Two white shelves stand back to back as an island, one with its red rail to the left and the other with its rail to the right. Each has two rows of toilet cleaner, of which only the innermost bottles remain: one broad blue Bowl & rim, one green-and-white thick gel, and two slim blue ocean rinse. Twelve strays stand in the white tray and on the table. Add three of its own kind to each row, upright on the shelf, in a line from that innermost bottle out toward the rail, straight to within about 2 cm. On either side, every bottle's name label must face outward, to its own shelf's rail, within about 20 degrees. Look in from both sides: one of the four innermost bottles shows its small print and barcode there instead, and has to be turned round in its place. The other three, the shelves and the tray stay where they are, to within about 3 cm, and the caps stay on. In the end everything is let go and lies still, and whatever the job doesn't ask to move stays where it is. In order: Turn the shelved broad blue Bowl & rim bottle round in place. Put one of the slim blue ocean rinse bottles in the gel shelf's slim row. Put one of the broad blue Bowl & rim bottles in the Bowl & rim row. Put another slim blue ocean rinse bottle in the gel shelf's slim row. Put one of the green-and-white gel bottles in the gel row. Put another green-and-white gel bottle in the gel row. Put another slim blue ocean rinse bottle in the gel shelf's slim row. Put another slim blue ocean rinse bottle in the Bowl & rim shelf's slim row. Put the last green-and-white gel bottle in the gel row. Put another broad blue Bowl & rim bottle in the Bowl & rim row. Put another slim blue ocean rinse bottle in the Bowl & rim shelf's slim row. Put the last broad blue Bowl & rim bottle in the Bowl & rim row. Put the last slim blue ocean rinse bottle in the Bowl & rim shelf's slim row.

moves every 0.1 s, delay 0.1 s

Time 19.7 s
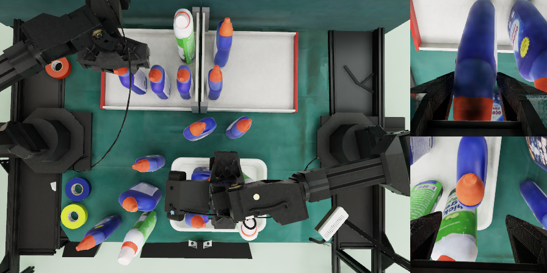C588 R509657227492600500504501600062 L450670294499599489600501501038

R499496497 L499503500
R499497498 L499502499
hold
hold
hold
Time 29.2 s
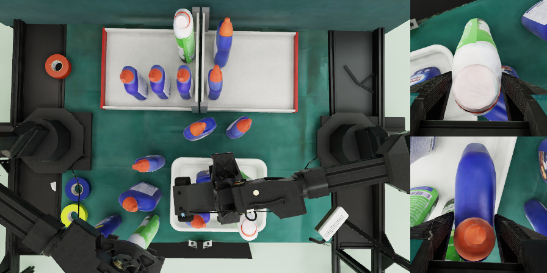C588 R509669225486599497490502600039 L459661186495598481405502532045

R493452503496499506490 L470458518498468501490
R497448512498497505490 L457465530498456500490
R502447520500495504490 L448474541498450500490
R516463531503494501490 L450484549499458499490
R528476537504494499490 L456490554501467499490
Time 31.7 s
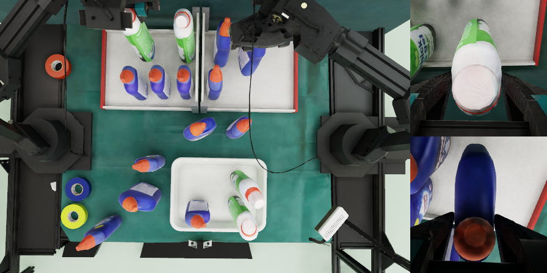C588 R531664314500600509600499506039 L463655320499598481400500504045

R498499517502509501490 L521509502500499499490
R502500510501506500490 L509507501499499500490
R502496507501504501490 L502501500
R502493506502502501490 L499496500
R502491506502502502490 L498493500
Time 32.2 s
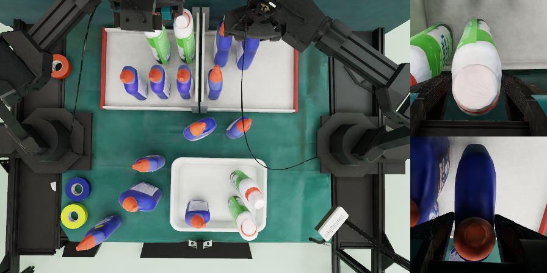C588 R530667316502600508600498499039 L469660321498598479400498504045

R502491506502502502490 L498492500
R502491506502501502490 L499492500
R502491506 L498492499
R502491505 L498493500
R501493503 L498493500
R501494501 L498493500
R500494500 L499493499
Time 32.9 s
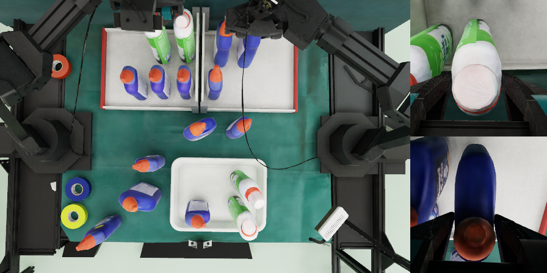C588 R531667318502600509600498497039 L469660321498598479400498503045

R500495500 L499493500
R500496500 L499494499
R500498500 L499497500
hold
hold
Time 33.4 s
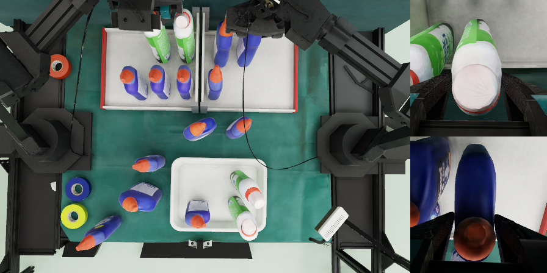C588 R531665318501600509600499497039 L469658321499598480400499503045

hold
R501508500 L500506501
R500515500 L500511502
R502521498499500498490 L500513502
R503523497498500497490 L499515502
R503520497498500497490 L498512501
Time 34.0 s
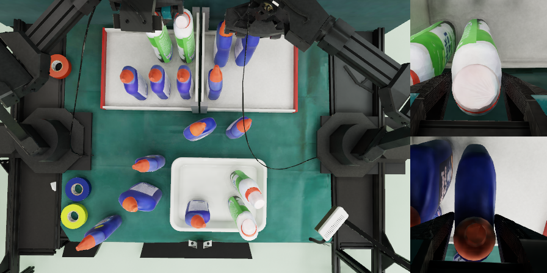C588 R530668318500599511600501498039 L470661321500598480400500503045

R503519497498501497490 L497510501
R503516497498501497514 L497507501500500501514
R502513497498501497514 L497504501500500501514
R502510497498500498511 L497503501500500501511
R501509497497500498500 L498509501
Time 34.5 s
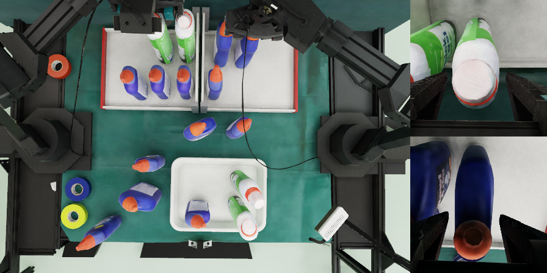C588 R531670319500599511600501498050 L470660321501598482400502503057

R501506496498500498500 L499508503
R500502496 L499503504499500501500
R501493496 L500490506501500499500
R500486495 L501479509503500497500
R500478494 L501469509504500495500
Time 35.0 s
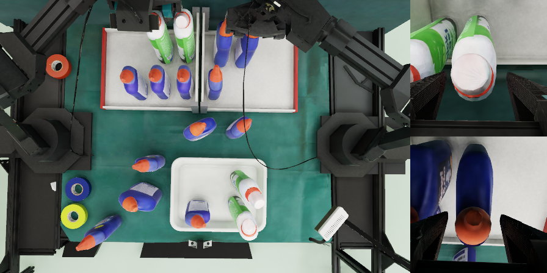C588 R531666318499599512600501497051 L469657322502599483400503503057

R499471493498500498500 L501464509505500495500
R499469487500498496500 L498468491505502499500
R499470481501496495500 L495477474504504504500
R496476464504493493516 L491487450504507509500
R496481451506491492516 L488495431502510513500
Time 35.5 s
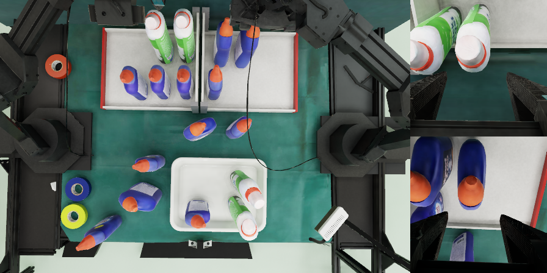C588 R532648314502599516600498500058 L467641317503600491400504506057

R495490439501491493509 L486504422502512516500
R496498431495491494500 L483511421502513517500
R497508429491491494500 L480516423503514516500
R498513427490491494500 L480518424504516515500
R498516425490490493500 L480519425504519513500
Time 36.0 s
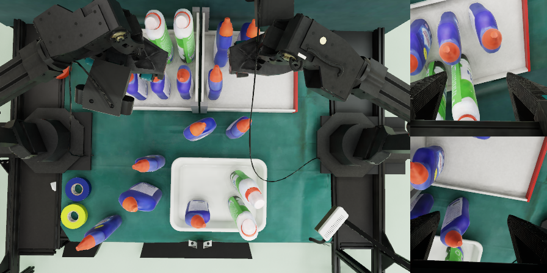C588 R530640286501599514599497513066 L458642282482598498405483526057

R498517425490490493500 L480520424504521511500
R499518425490489493500 L479520424503522508500
R500518425490489493500 L479521425502524506500
R501518425491489493500 L479521426501525504500
R501518425492488494500 L479522425500526502500
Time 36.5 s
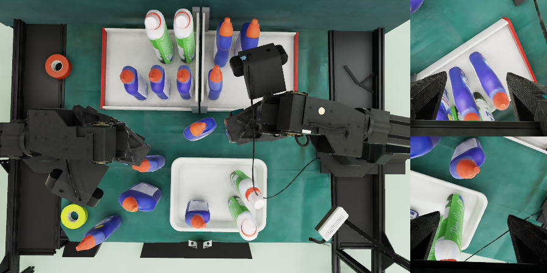C588 R529640257501600503596498527066 L449647251475597509419474553057

R502518428493488494500 L478522424498526500500
R502518432493489494500 L477522423497526499500
R502518443494492494500 L476522423496525498500
R500518453495494495500 L476522423495524497500
R499519466497495494500 L476522425493522496500
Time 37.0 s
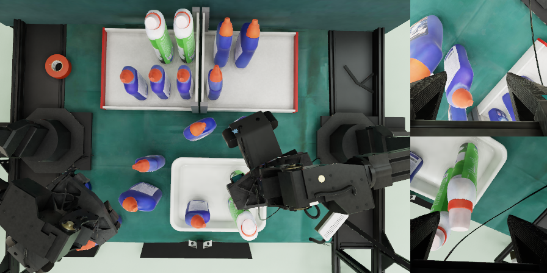C588 R530641230501600493591502542066 L439653218486598512444482581057

R498519476499496494500 L476523426493521495500
R498517486500498494500 L479521436494516496500
R498516491500499495500 L482521445495513497500
R498516493500500495500 L488519462498509499500
R499515494500500494500 L492518473500506500500
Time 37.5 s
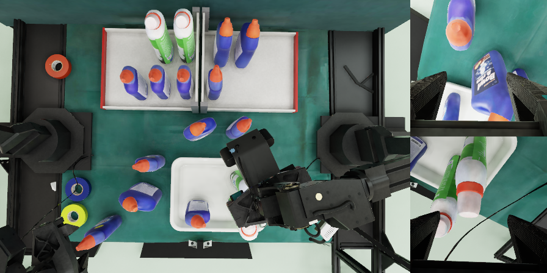C588 R530641224501600491589503545066 L430657191498600500466499594057

R499516494500499494500 L496515485501503501500
R499516495500499494500 L499514492502501502500
R500512496501499495500 L499513495503500502500
R501509497501500497500 L499513496504500503500
R501505498 L500513496504500502500
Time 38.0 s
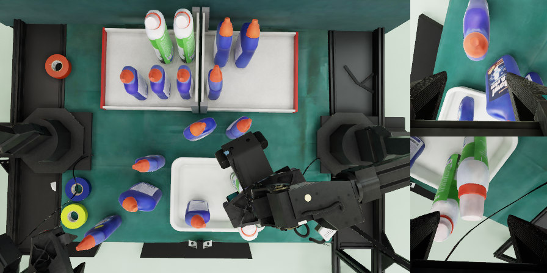C588 R529644222505599491589500545066 L428657187500600498469502595057

R501504500 L500513497504500502500
R501503500 L499509498
L500506498
L500504499
hold
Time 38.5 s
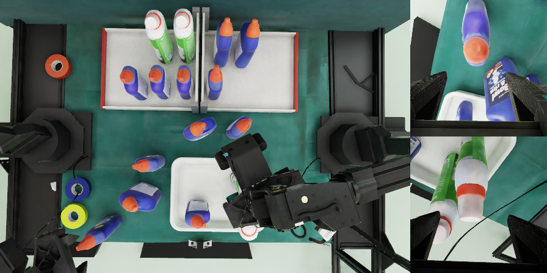C588 R529645222506599491589499545066 L428661186498600501470499595058

hold
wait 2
R500512500500499499500 L500512500
R501524499 L501525500501500501500
R502539497500498499500 L501541499
R504548496500496500500 L501549500501500502500
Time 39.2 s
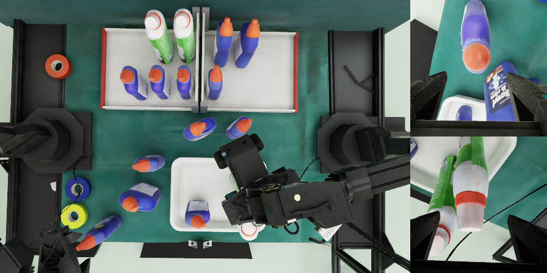C588 R529654222508599491589497545066 L428668186497600502470497595058

R503542496500496501500 L501545500
R503532497500497501500 L501536500
R502518498499498501460 L501523501500500500460
R501509499500498501460 L501512501500500500460
R501503499500499501460 L502505501500499500460
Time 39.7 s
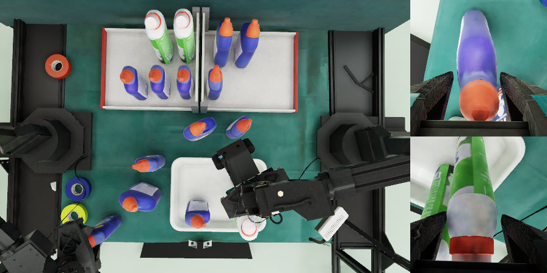C588 R530667221508599491588497547046 L428682186496600503470496595038

R502501500500499500460 L502503501500499500463
R501501500500499500460 L502503501500499500464
R501501500500499500460 L502503501500499500464
R500500500 L502502501
R500499500 L502500501499500499490
R500497499 L503500500
R499497499 L503499500
R494480497498499506490 L507483495495499496490
R489463495496499510490 L511468490491499494490
R491458496497498509490 L510457494492499494490
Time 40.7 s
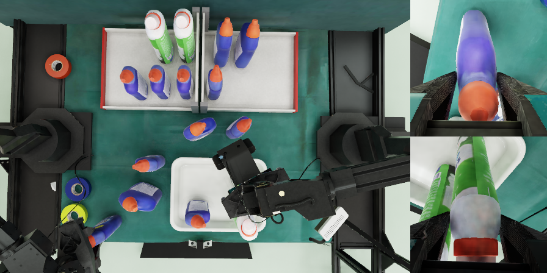C588 R530666221507599491588498548045 L428681186497600502470497595038

R495457498497498506490 L508449499495498496490
R501455502498493502490 L502455523499493499490
R503451504498489501490 L498462543501488501490
R499450506499483501490 L500472565500481500490
R494454509500480501490 L501482579499476500490
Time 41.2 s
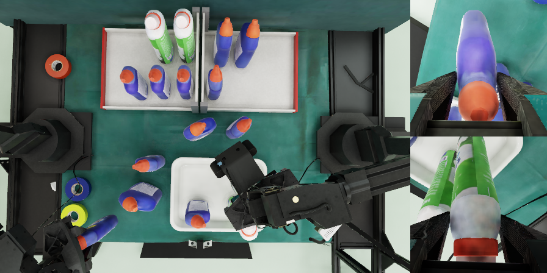C588 R530650220508599490579500561045 L428666196498600501459498591038

R478470506501478502490 L502488585499473499490
R464485502501477504490 L502490586499471499490
R460509496500481503490 L502492584499472499490
R463524493500486502490 L503492582499473499490
R473530492500493502490 L507493579499474500490
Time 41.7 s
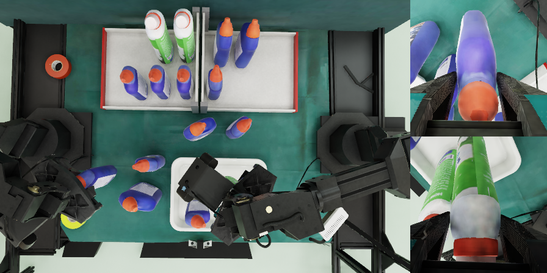C588 R520649220511599495557498582045 L430663229499600499428500570038

R483530492499496503490 L511492577499474500490
R491519494499498503490 L509494578500474500490
R494510495 L508494580500474499490
R496500498 L509498582500473499490
R499495499 L509503584500472499490
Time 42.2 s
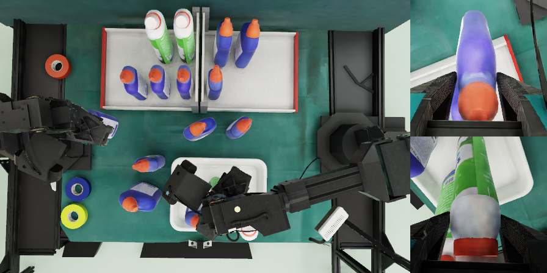C588 R513662218511599495552498585045 L433662267498600498406498533038

R500492499 L506513573500475499490
R500492500 L504521561500479499490
R499492499 L501516540500486499490
R500492499 L498508525501491498490
R500492499 L498501512501496498490
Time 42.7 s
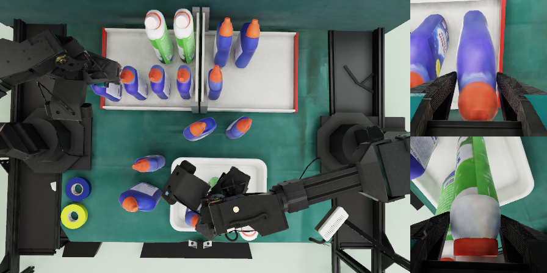C588 R513662218511599495552498585045 L433669290498600497400498503038

R499492499 L499499505
R500493500 L499499503
R499493500 L499499503
R499493500 L500499503
R500494500 L499499502
R500496500 L499499502
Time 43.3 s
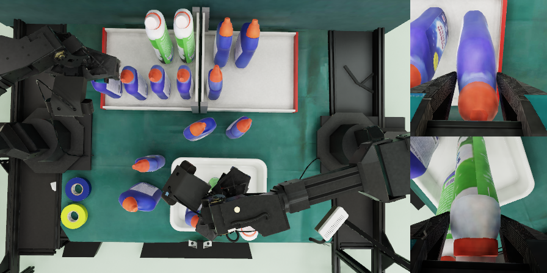C588 R513661218510599495552499585045 L433670291499600497400499503038

hold
hold
hold
hold
R499507501501500499490 L502508499
R499515501 L502517499500500501490
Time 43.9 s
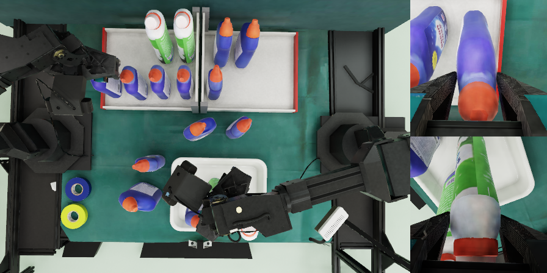C588 R513661218509599495552499585045 L433670292500600498400500502038

R499520501 L502523498
R501523502 L500523497
R502521502501500497490 L500518497
R502517502 L500513497499500501490
R503513502501500497514 L500508497499500501514
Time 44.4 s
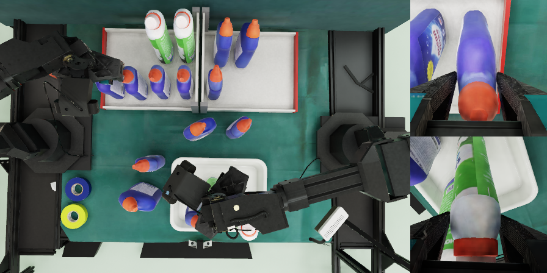C588 R512665217508600495552500585045 L433677292499600497400499502038

R503510502501500497513 L500504497499500501513
R502509502501500497510 L500502497499500501511
R501509502501500497500 L501500497
R500505502501500497500 L501495498
R499499501 L502490499501500499500
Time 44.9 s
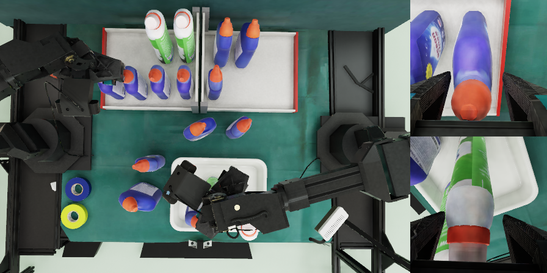C588 R512665217508600495552500586057 L433677291498600496400498502050

R498487502 L503482499
R496477503 L503473500
R495469504 L502462499
R494462504 L502454499
R496462511501508498500 L502444494501502499518
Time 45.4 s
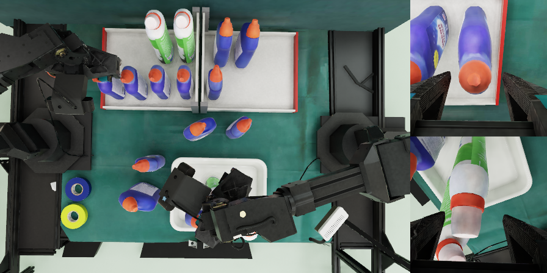C588 R512649217507600495550501587057 L434665292499600497400499502050

R498466518502516499500 L501438489502504499518
R502481530503530497500 L502443476504509497510
R505496538504539495500 L503451467506513496500
R509512546505549494500 L504464451506520494500
R515523551505555494500 L504473440505525493500
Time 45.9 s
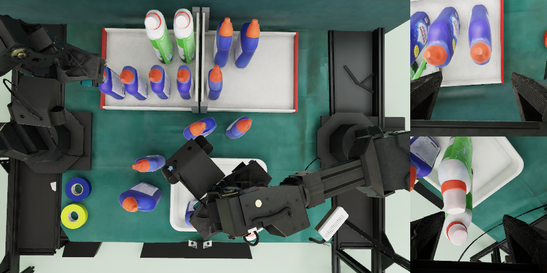C588 R514638226507600495579498561057 L434645284502600501401502514067

R517534552506558495500 L504483434503528492500
R518539552506559496500 L504490434501529493500
R518542550505558498500 L503497444500525496500
R518544550505557499500 L502500453499520498500
R516540544504549499500 L501502468499514499500
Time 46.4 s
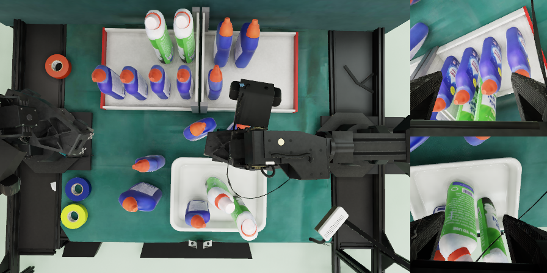C588 R521648247504600496597495474057 L436637257514599501416512553067

R515537538504541499500 L501504478499509500500
R511530527502528499500 L501504490499504500500
R508524519502518498500 L501505495
R506519512501510497500 L500504497
R504516506500505496500 L500504498
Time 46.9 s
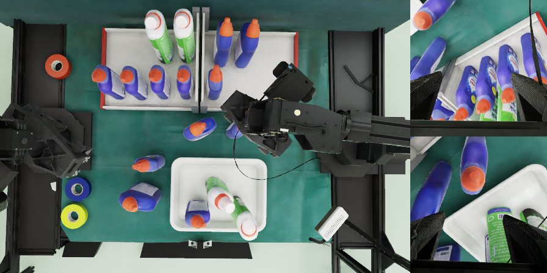C588 R525657259497600499572501431057 L436636251517599499422514561067

R503514505500503495500 L500505498
R503514505500502495500 L500505498
R502514505500502495500 L501503498
R503514505500502495500 L501502498
R502512504500502496500 L501502499
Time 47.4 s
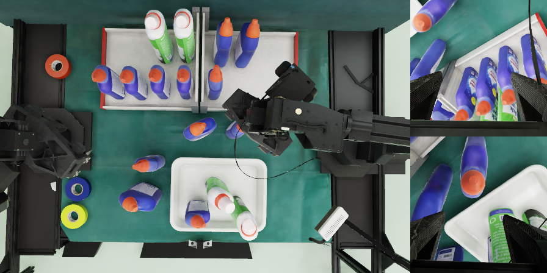C588 R526657260498600499572501430057 L436637250516599498422514561067

R501509502500501497500
R500505501
R500503500
hold
hold
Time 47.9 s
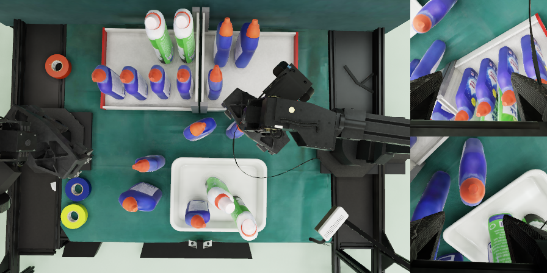C588 R526660261501600499571498429057 L436637250516599498422513561067

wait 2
R501512501500500499500 L504500498499497501500
R502524501 L509500496498494502500
R502540502500500498500 L521501491496488504500
R502549503 L532499486495482504500
R501544502 L546500480494474505500
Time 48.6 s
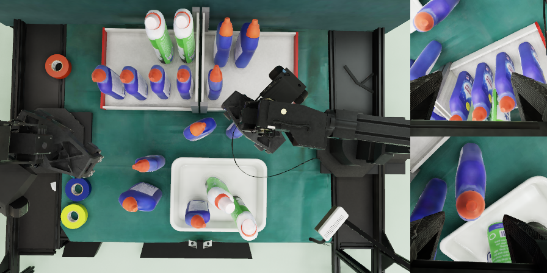C588 R527672261503600499570497429057 L442640248510599497413510548067

R500537502 L555501475494468505500
R500522501500499499460 L561501472494464504500
R500512501500499499460 L563501472494463503500
R500505501500499500460 L563501471494462500500
R501504500500499500464 L564501471495461498500
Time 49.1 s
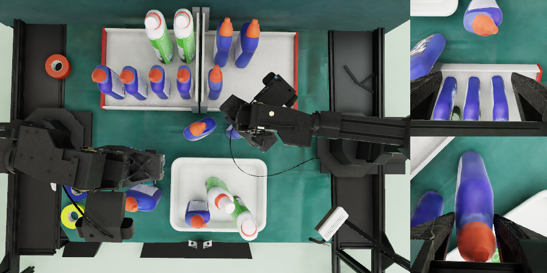C588 R527681261503600499570497429037 L469644236503600494401502489067

R501503500500499500464 L564499471494461495500
R501503500500499499464 L564498470493461494500
R500502501 L562496472492462492500
R500502501500499500490 L559495473492463490500
R499500501 L549492478492470490500
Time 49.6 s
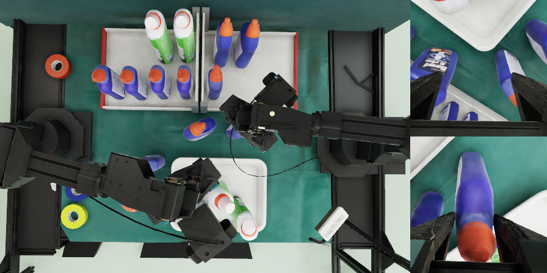C588 R527681261503600499570497429037 L497649223511599492428502431067

R499499501 L540490482493476490500
R493484502501500505490 L527487488495484491500
R487469502501500510490 L518484493496489492500
R489459503501499509490 L509481496497495493500
R493453502501499507490 L503482499498498494500
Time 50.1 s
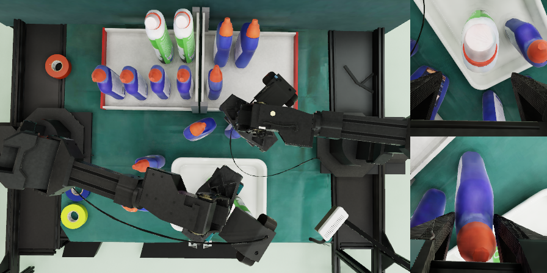C588 R526679261501600499571499429037 L508652218518598490448501415067

R498446507501495502490 L501481500499500494500
R500440512500491500490 L500481500499500495500
R500452527501482501490 L499482501499500495500
R499469539501475501490 L499482500499500495500
R499493553500468500490 L499484501499500496500
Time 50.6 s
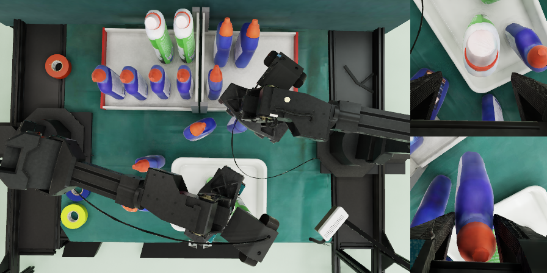C588 R526662267502600499582498443037 L509652218520597490449501414067

R500509560499463500490 L498485501500500497500
R501521552499466501490 L498487500
R500526543500472503490 L498491501
R498518525501482503490 L498496500
R497507513501490503490 L500498500
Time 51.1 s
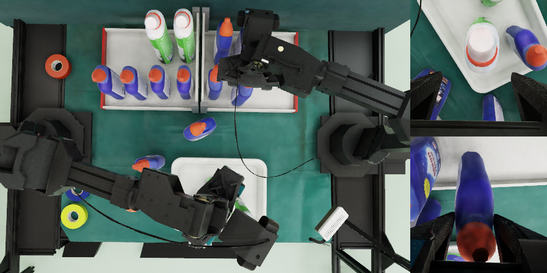C588 R527670289504600498600496491037 L509648218523597490449503414067

R497497505501495503490
R497494502501498502490
R498494501 L501503500
R498494501 L500502500
R498493501 L500502500
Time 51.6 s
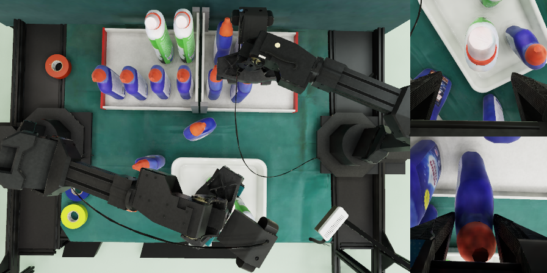C588 R527673291503600499600497497037 L509647218523597490449503414067

R498493501 L501503501
R498493501 L500502501
R498493501 L501502501
R498493501
R498494501 L500502500
R499495500
R500496500
R500498500
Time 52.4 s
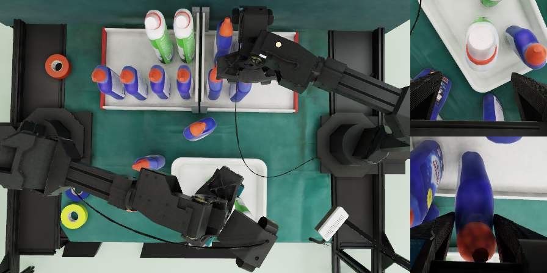C588 R526672291502600499600498497037 L509647218523597490449503414067

hold
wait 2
R500506503 L500516498500500502500
R501513506 L501530496501501504500
R502517506 L501542494501501506500
R505522505498500498490 L502549493502501508500
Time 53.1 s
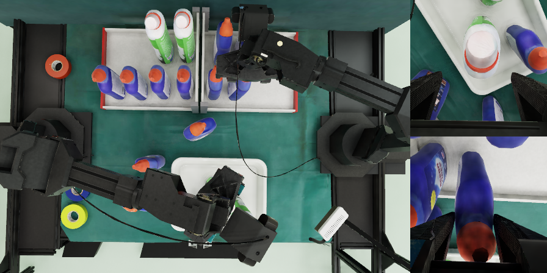C588 R526672293499600501600501497037 L509655217520598490449502414067

R504520502498500497490 L503546493502501507500
R504519500498500496490 L503541494502501507500
R504516498498500496514 L502526496501501504460
R504514498498500496513 L501515498500500503460
R503511498499500497511 L500508499500500502460
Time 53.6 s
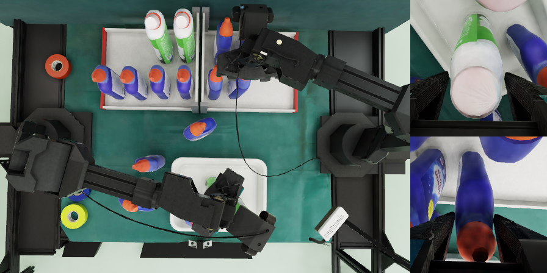C588 R526674294499600500600501498047 L510668216513599492448500415046

R503510499499500497500 L499507499500501502460
R503510498498500496500 L499507500500500502460
R503510498498500496500 L499507500500500502460
R503510499499500497500 L499506499
R501510499 L499503499
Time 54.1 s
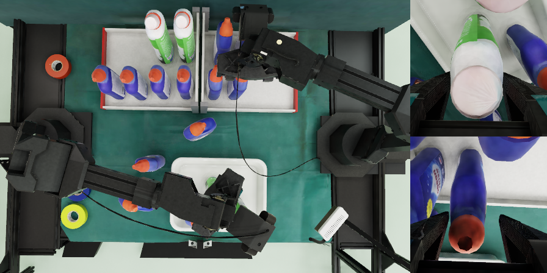C588 R526674293500600500600500498049 L510668216513599492448500415046

R502511499499500497500 L500501500500500501490
R502510499499500497500 L499499499
R501501499 L502474498498501494490
R501493499500500500500 L506449497496500488490
R500478499 L503436500496500488490
